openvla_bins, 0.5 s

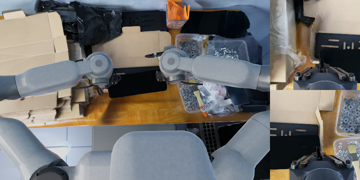R 127 -47 1159, -1 12 99, 99 -13 2, 9. L -113 -25 1154, 0 14 99, 99 -13 2, 9. Camera 1241, 0 -21 -98

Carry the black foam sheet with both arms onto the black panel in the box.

121 101 148 127 130 139 0 120 89 149 127 130 140 0
